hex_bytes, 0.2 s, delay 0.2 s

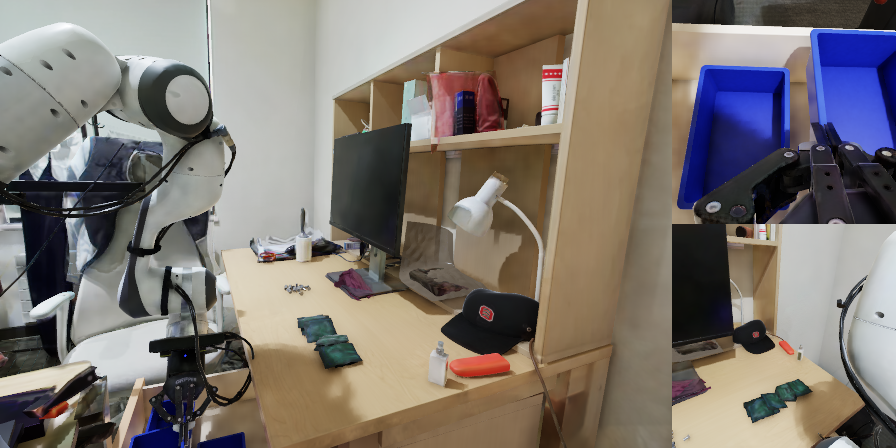R -283 516 553, 22 73 -65, -94 -3 -35, 4. Camera 390, 0 16 99, 100 -2 0

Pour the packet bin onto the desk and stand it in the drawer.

7A97F486B800800800FF3
